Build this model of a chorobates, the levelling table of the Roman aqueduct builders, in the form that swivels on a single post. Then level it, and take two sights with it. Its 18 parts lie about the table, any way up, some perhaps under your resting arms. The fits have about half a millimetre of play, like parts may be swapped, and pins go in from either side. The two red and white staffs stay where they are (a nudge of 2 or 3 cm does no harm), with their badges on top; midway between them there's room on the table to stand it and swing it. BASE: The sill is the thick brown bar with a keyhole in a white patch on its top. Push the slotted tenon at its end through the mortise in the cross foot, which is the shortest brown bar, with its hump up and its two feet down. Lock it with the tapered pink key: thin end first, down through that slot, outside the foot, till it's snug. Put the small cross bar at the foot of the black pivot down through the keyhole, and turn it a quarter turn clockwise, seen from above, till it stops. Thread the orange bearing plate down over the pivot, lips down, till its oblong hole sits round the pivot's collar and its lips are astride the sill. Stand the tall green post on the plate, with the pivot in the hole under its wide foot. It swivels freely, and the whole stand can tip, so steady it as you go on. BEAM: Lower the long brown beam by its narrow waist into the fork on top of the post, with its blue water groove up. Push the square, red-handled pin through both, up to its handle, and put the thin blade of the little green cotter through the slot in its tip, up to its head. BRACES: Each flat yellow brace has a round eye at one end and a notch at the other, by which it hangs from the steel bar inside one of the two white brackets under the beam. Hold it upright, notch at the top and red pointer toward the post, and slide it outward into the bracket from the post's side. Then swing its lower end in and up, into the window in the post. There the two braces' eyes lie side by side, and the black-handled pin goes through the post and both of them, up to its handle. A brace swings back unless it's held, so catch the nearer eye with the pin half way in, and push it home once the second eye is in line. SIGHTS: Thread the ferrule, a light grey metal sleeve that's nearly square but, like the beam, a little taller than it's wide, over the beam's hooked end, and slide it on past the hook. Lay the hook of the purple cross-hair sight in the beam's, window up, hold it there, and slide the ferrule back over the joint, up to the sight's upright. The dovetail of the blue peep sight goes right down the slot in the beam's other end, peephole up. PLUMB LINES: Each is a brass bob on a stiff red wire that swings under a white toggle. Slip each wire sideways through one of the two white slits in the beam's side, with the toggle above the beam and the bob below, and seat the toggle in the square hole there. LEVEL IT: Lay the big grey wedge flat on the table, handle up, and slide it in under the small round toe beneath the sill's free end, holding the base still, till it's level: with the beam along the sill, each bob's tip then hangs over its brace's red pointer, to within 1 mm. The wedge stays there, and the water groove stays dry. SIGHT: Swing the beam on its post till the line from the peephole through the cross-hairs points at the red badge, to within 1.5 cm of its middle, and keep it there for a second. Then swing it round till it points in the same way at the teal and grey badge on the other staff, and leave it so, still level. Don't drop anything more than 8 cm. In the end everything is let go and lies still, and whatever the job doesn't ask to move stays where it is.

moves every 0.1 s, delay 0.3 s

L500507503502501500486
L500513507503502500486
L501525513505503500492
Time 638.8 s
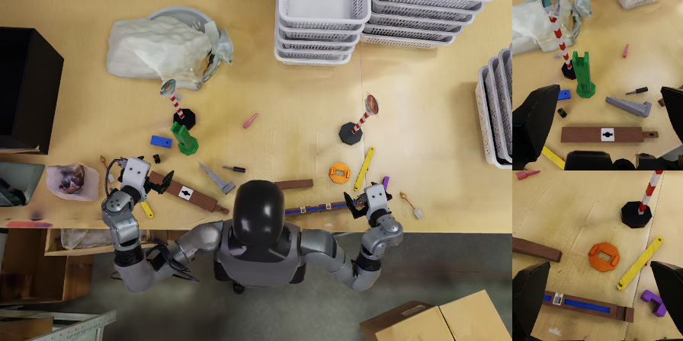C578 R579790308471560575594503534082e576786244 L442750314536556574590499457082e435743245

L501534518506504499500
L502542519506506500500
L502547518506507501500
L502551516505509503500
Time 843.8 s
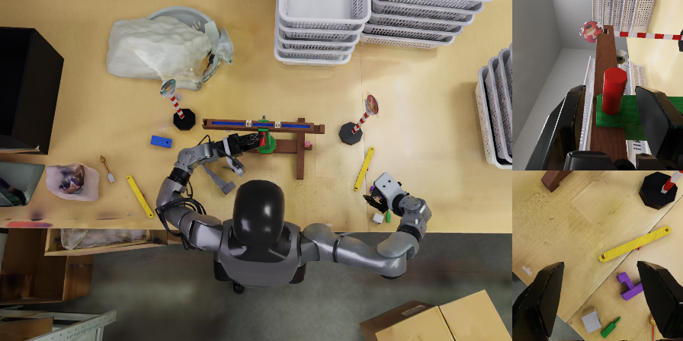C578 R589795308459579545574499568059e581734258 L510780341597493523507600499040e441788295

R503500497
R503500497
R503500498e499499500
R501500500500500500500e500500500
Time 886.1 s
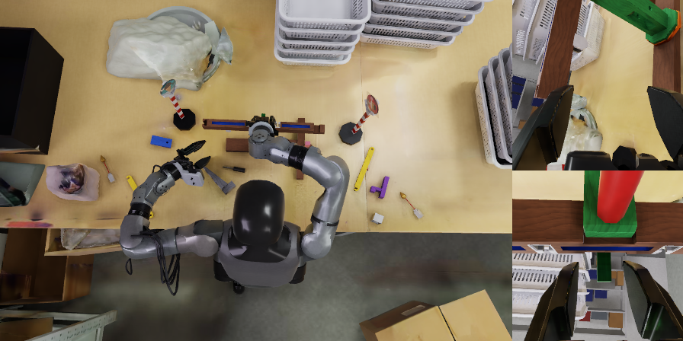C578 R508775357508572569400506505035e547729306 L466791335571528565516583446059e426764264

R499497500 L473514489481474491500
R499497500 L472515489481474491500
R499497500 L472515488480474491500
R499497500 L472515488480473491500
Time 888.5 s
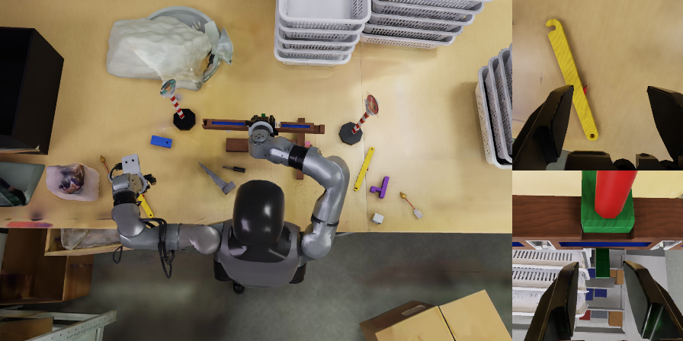C578 R508774357507572569400505505035e547729306 L413821314497598520595497530059e427752272

L479522459479487499500
L481521458479491501500
L483514467483493501500
L487507480489495501500
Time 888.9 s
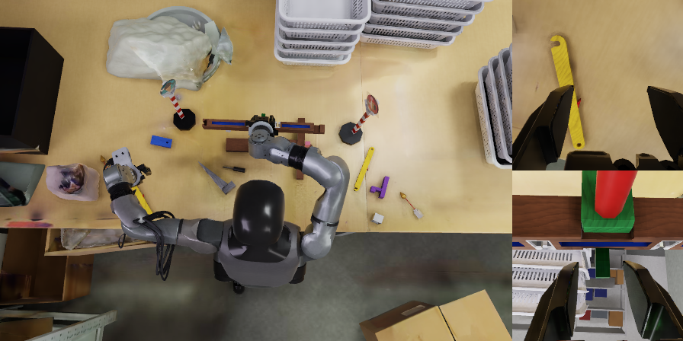C578 R508774357507572569400505505035e547729306 L410820319502598520589489545059e427757279

L489506483491495501500
L490505483492497503500
L494504488495498502500
L496502492497499502500
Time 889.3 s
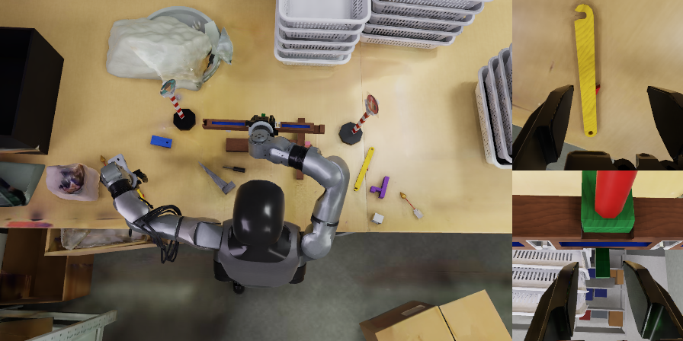C578 R508774357507572569400505505035e547729306 L407824313504600507585493552059e428763283

L497501495
L498500497
L497500498
L497500497
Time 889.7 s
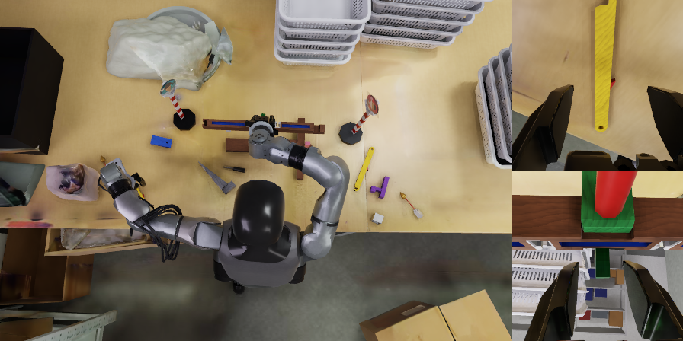C578 R508774357507572569400505505035e547729306 L405825309502600503584497555059e428764283

L497499497
L497500496
L497499498
L497500497
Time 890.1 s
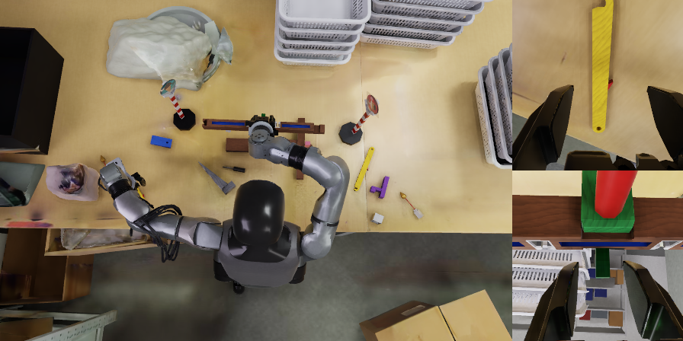C578 R508774357507572569400505505035e547729306 L405825309502600503583496555059e428764283

L497501495
L497500495
L497500495
L497500495
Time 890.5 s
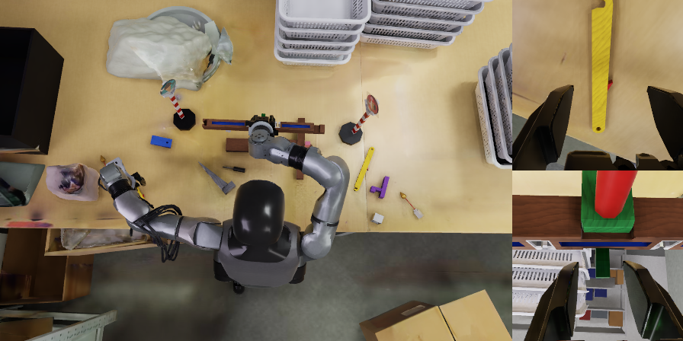C578 R508774357507572569400505505035e547729306 L405825310502600504584496555059e428764283

L497500497
L497499498
L496499497
L496500496
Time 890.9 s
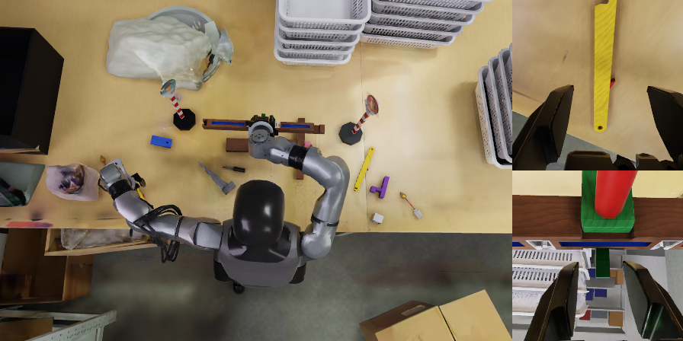C578 R508774357507572569400505505035e547729306 L405825309502600503583497555059e428764283

L497500495
L496500495
L497501495
L496499497
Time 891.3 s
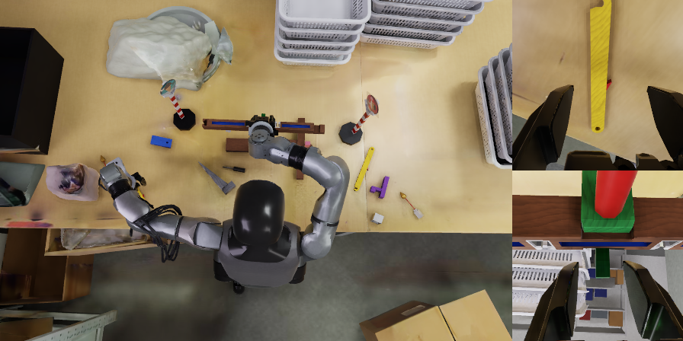C578 R508774357507572569400505505035e547729306 L406825310503600504584496555059e428764283

L497500497
L497500497
L496507494497501502483
L494514492497501502483
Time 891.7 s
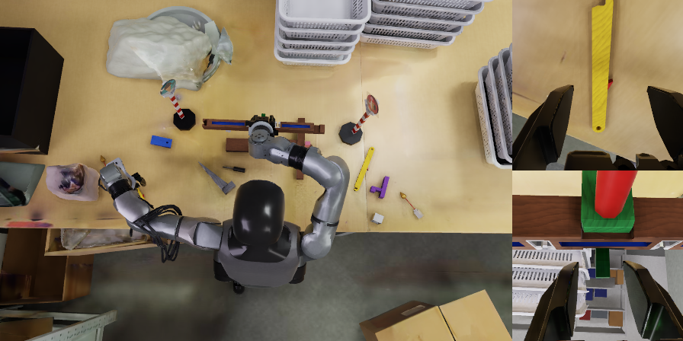C578 R508774357507572569400505505035e547729306 L406825310503600504584496555059e428764283

L493521491497501502490
L493522491497500502500
L493519492497500503500
L494516493498500503500
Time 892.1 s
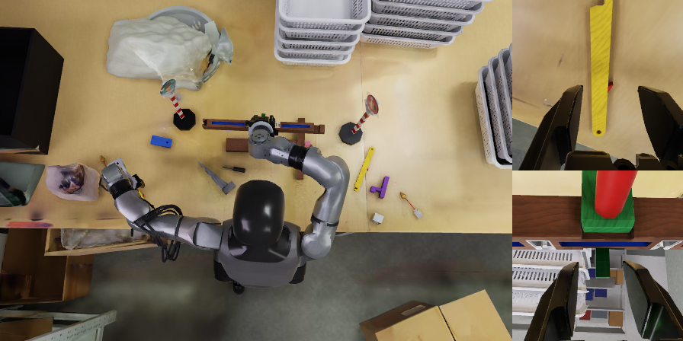C578 R508774357507572569400505505035e547729306 L406828310503600503584496554044e428765283

L495512494498500502500
L495510495
L495506495498500502500
L495504493497501502500
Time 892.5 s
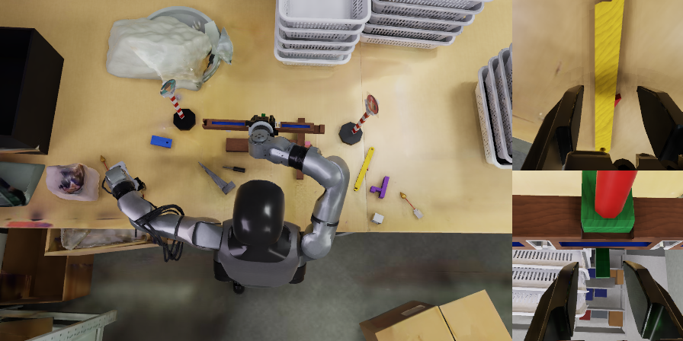C578 R508774357507572569400505505035e547729306 L405834309503600503584496554043e428769284

L496501494497501502500
L496501494497501502500
L496501494497500502500
L497501494497500502500
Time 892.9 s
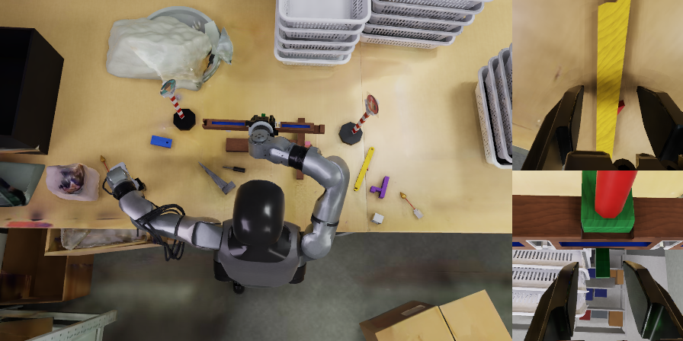C578 R508774357507572569400505505035e547729306 L405836309502600503584496554043e429770285

L497501494
L498501494
L498501495
L497501495
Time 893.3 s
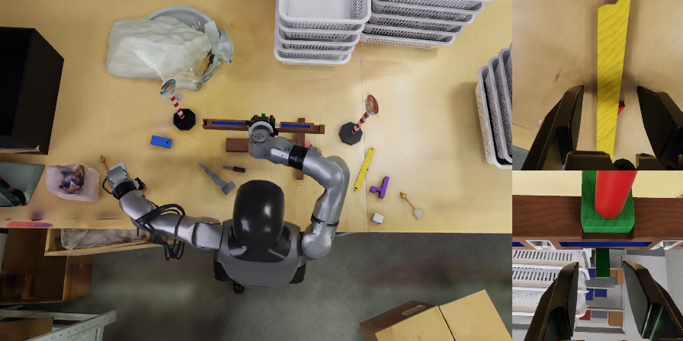C578 R508774357507572569400505505035e547729306 L404836309502600503584497554043e429770285

L498501497
L498501496
L498501495
L498501495
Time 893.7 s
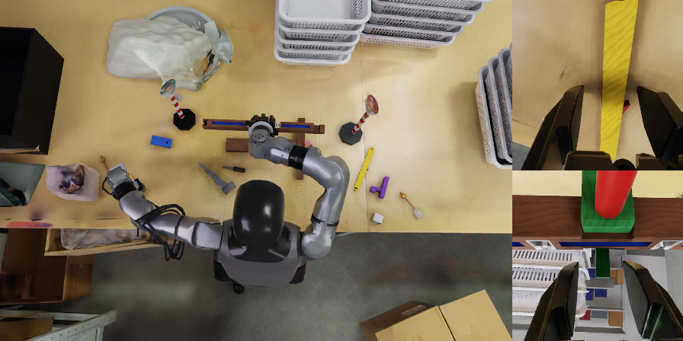C578 R508774357507572569400505505035e547729306 L404836308501600502584498554043e429770285

L497501495
L498501495
L497502493
L497503490
L497502491
L498502493497501501500
L499502495
